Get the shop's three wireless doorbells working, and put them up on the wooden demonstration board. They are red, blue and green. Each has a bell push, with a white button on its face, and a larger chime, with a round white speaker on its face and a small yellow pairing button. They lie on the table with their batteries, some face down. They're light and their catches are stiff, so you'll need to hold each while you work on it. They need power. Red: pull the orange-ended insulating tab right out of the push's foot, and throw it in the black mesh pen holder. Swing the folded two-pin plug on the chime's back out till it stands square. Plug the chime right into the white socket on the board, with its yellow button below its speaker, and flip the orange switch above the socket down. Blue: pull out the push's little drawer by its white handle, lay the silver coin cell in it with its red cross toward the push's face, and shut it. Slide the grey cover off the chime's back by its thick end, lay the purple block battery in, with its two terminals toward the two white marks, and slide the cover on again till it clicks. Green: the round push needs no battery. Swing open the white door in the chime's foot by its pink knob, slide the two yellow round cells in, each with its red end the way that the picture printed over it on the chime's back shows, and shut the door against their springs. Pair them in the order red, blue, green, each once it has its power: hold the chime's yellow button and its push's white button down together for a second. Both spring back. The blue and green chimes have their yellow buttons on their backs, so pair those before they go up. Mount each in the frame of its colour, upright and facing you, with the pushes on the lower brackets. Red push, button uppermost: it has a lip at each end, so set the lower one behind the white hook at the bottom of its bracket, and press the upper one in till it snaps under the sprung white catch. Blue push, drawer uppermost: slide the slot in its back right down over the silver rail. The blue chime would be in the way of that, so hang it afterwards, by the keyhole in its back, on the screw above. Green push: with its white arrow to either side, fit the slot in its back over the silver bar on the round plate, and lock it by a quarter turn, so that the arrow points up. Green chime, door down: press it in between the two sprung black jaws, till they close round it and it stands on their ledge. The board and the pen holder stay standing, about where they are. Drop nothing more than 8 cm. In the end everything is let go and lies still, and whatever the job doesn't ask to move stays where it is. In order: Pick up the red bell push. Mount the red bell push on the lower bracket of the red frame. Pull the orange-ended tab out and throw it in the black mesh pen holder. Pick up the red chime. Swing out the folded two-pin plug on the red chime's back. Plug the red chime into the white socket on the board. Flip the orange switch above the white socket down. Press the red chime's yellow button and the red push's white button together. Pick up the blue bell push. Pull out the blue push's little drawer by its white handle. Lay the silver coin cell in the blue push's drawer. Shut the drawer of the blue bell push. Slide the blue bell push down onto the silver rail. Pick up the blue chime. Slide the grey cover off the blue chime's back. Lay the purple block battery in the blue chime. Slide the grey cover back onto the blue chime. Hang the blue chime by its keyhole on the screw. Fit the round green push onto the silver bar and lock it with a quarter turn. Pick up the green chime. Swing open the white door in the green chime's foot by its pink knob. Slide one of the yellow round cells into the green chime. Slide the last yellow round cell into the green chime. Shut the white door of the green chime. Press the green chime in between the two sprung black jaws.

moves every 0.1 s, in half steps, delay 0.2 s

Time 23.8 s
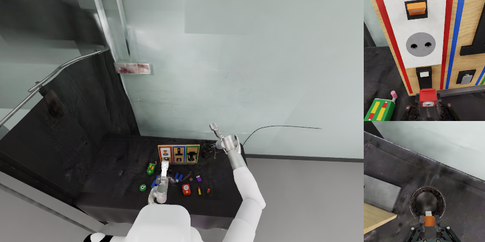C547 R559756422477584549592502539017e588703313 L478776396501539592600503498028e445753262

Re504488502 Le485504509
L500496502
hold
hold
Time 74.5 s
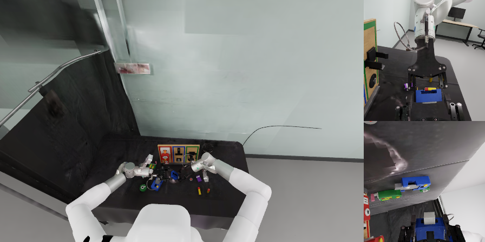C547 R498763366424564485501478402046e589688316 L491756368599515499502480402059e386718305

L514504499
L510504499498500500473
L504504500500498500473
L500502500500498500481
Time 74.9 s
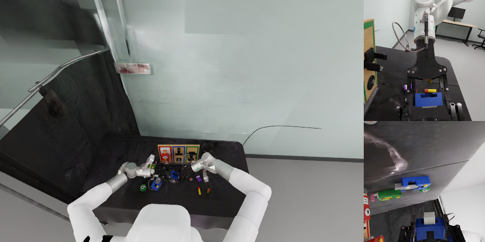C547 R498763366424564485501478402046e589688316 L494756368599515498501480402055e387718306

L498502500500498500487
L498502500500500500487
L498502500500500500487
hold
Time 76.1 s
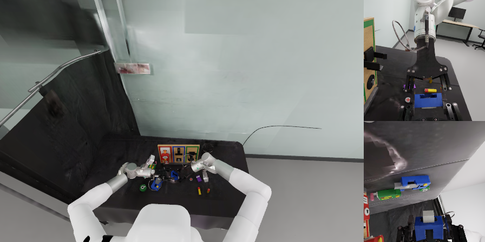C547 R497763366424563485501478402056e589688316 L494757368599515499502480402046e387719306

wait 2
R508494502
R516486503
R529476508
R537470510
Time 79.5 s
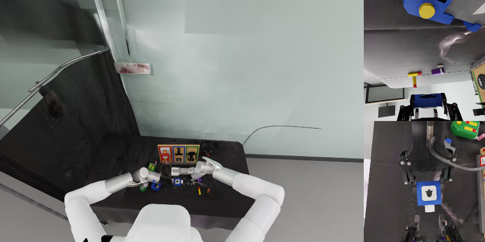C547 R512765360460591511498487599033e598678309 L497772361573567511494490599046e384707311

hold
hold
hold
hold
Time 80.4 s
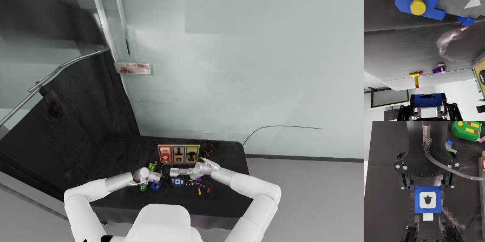C547 R509770360458590510498488599033e596680311 L497772361572568511497487599046e385704313

R500504498500500500474
R502502500500500500483
R502502500500500500491
R502502500500500500491
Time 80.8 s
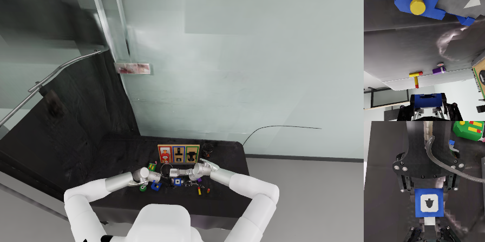C547 R508772360458590510498488599017e595682311 L497772361572568511497487599046e385704313

R502502500500500500491
R508502502
R516502501
R528502502
R538504502
R542504501
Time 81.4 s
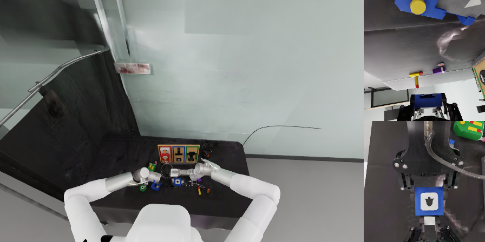C547 R510772360457590510498488599017e596682310 L497772360572568511497487599046e385704313

R540504504
R526502502
R512502503
R506500502
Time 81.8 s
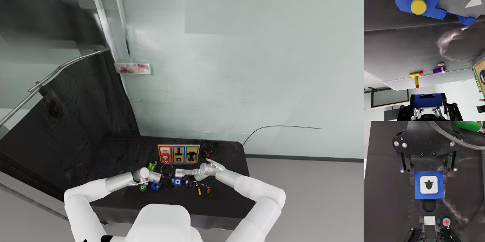C547 R516772360457590510498488599018e599681307 L497772360572568511497487599046e385704313

R506500502502500498514
R506500502502500498514
R504500502500500498511
hold
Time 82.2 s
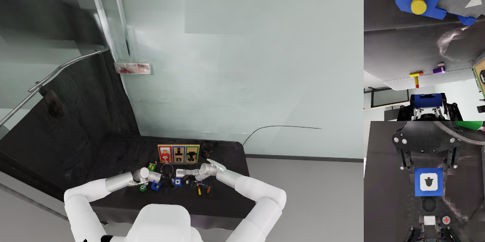C547 R517773360458590510498488599023e600681307 L497772360572568511497487599046e385704313

hold
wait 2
R502492500
R506484498
R512472497
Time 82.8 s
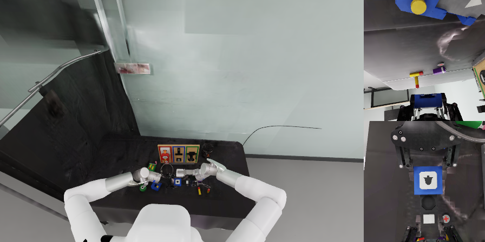C547 R518772360458590510497488599029e600680307 L497772360572568511497487599046e385704313

R516464497
R510474499
R504488502
hold
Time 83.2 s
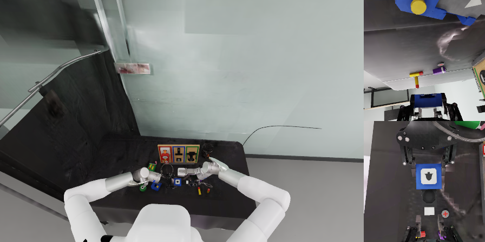C547 R520768360459590510497488599029e602678305 L497772360572568511497487599046e385704313

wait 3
R507508510498502492500 L486496493
R513516519495504484500 L469492484
R514544539492506470500 L450486473
R513568553490508461500 L440482466e451458459
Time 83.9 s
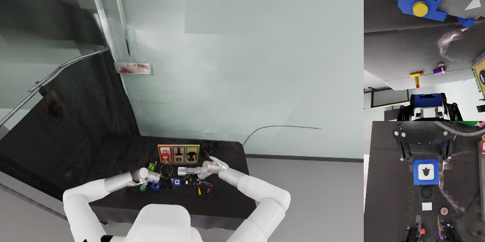C547 R521768361462592509498490599029e599678307 L495771360572568511497487599046e383703312

R505574556487508459500 L450486473e462458468
R505572554487508457500 L465492484
R504554540492504468500 L486494493
R499536524495502480500 L496500494
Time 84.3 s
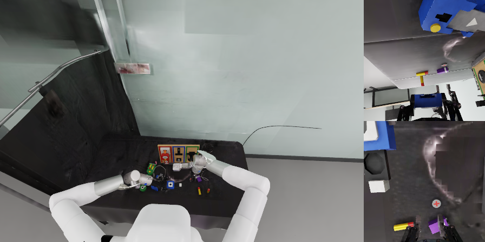C547 R524779371488599503503497600029e584678319 L485768354572568511497487599046e376698305

R505520512497502490500
R500510504 Le500490504
R504506498 Le500490504
R502504498
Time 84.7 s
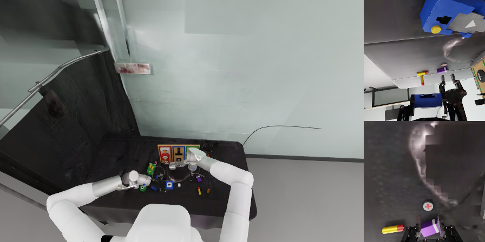C547 R524785376500600500504500600029e571681325 L484768354572568511497487599046e375696304

R502504498
R502504498
hold
hold
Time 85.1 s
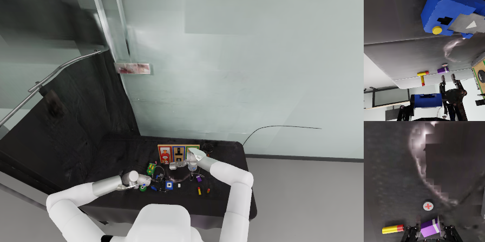C547 R524785376500600500504500600029e571681325 L484768354572569511497487599046e375696305

hold
hold
R500520500
R500538500
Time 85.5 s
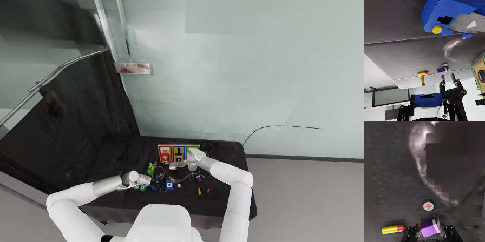C547 R524785376500600500504500600029e571682325 L484768354572568511497487599046e375695305

R500550498
R500550498
R500536498
R500522498
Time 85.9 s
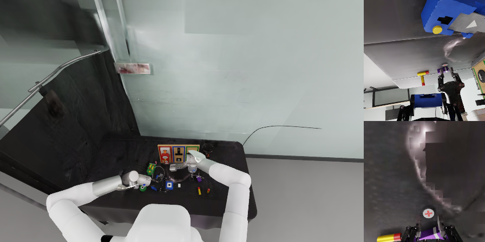C547 R524792376500600500504499600029e569685326 L484768354572568511497487599046e375695305

R500510502
hold
R500500502500500502480
R500500500500500502480
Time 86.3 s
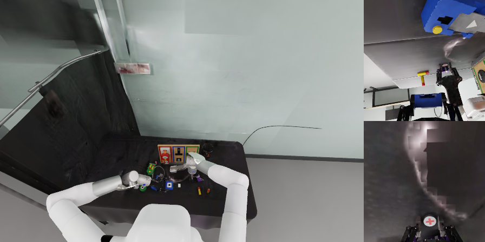C547 R524797376500600500504500600029e568688326 L484768353572568511497487599046e375695305

R500500500500502500486
R498498500500500500489
R496500500500500500489
R498500500500500500489
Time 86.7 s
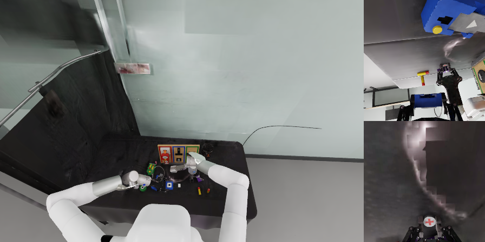C547 R525797376500600500504500600021e569688326 L484768353572568511497487599046e375695305

R500486500
R500472500
R500448504
R500434504
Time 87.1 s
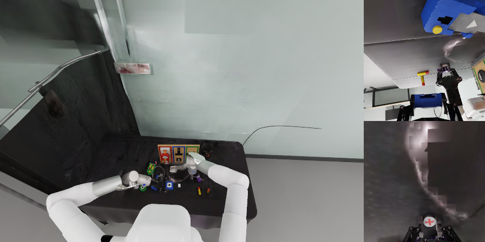C547 R524796375500600500504500600021e569688326 L484768353572568511497487599046e375695305

R498454506
R498482506
hold
hold
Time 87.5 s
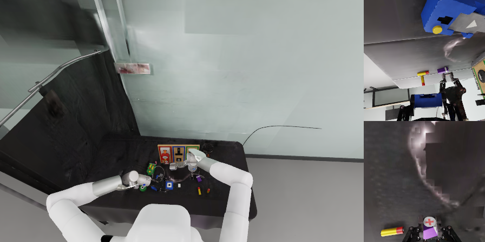C547 R524787376500600500504500600021e571682325 L484768353572568511497487599046e374695305

R498474494500484500490 L485486509500492500490
R493452486500468502490 L469474518500484502490
R489434489504442502490 L460450541502462504490
R485432487504422502490 L465432556502446504490
R483436489504416500490 L488424559504440500490
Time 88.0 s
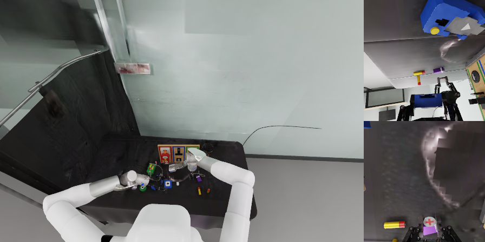C547 R523781374499600500486500599021e572677325 L480765356570569517487488598046e373694302

R486442493506416500490 L508428560506438498490
R484446495506416500490 L537442550508444494490
R484450497504416500490 L559450542507450492490
R484452499506416500490 L557474522504470494490
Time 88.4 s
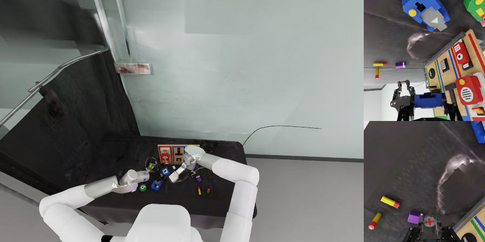C547 R519769371497600501432497573021e572667323 L478751369555568548445485582046e373694302

R484454499506416500490 L549488507502488496490
R480456501506416500490 L520498505
R478456503508416500490 L508498502
R478458505508418500490
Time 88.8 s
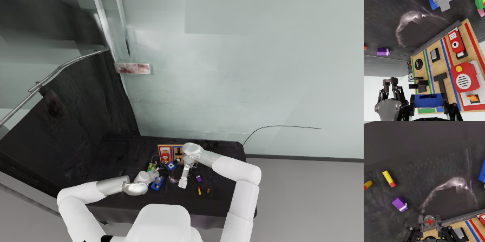C547 R516761371496600502402496519021e572661322 L488746374546565560430486570046e381700311

R478458505506418500490e506512502
R476460507506416500490e510528505
R474466506506418502490
R474468504506418502490
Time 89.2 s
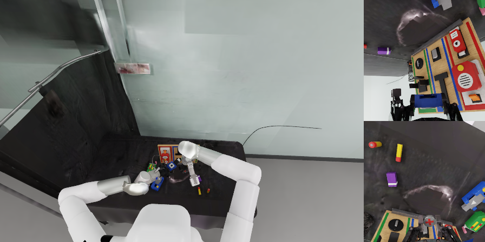C547 R512752372496600504410498457021e571660322 L488746374546565560429486569046e381700311

R476468505506416500490
R483462509510400493490e453422487
R484458507509384491490e443412481
R490454507511370485490e441412478
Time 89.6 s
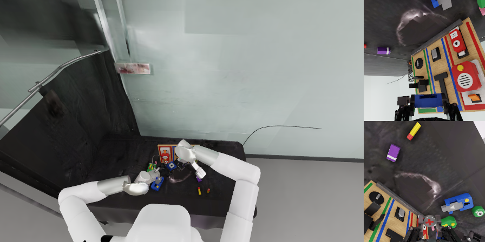C547 R506748374490599507437499422021e570659322 L488746374546565560429486569046e381700311

R500454502511360479490e445426479
R504456500511358477490e455446485
R498460500511370479490e463466490 L502502498
R501474520513400485490
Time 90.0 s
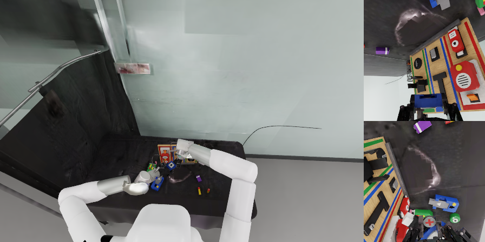C547 R500742378486599509497509400021e563650320 L488746374546565561429486569046e381700311

R490484527511422491490
R490498525508448496490
R493508520504468498490
R501510510502484498490e482500501
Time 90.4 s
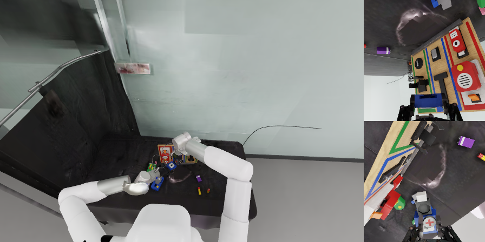C547 R497737380489599508563514423021e558647319 L488746374546565561429486569046e381700311

R502504504e486492499
R504498502
hold
hold
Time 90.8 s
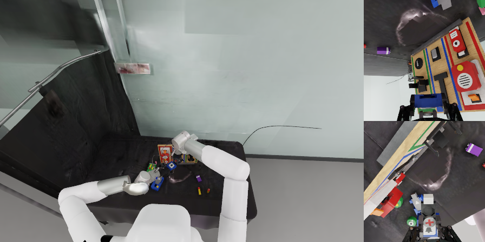C547 R497738382489599508571514431021e555647320 L488746374546565561429486569046e381700311

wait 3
R498508502
R498516502500502498490
R500520502
R500520502
R502516504502500498490
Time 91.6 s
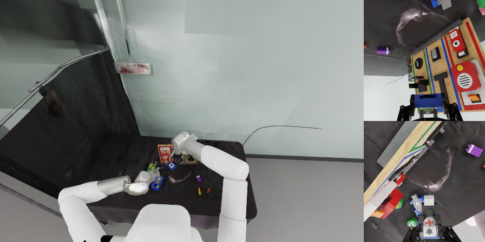C547 R497739382489599509571514431021e555647320 L488746374546565561429486569046e381700311

R502516502
R500516500
R500512500
R500508500
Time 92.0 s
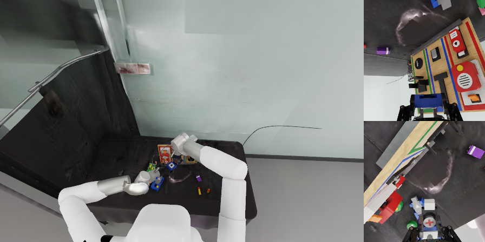C547 R497742383490599510571514431021e554648321 L488746374546565561429486569046e381700311

hold
hold
hold
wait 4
R500500500500500500514
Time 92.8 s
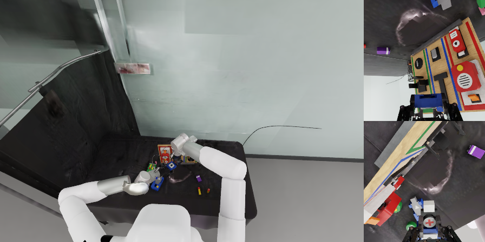C547 R497743383490599509571513431021e553649321 L488746374546565561429486569046e381700311

R500500500500500500510
R500500500500500500507
hold
hold
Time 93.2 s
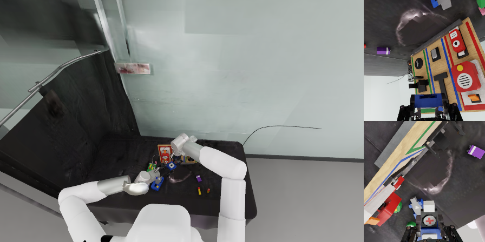C547 R497743383490599509571513431030e553649321 L488746374546565561429486569046e381700311

hold
R502490500
R502482500
R504468498
R502460498
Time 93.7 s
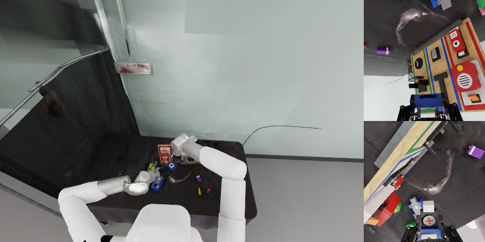C547 R497743383491599509571513430030e554649321 L488746374546565561429486569046e381700311

R500472498
R498486498
R498496498
R498496498
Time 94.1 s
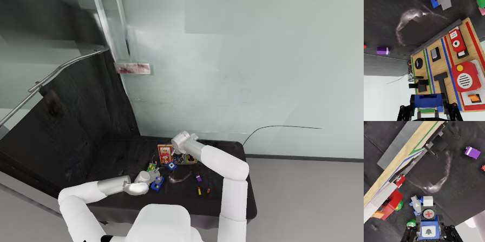C547 R498738383491599509571513430030e554647320 L488746374546565561429486569046e381700311

R498496498
R498496498
hold
hold
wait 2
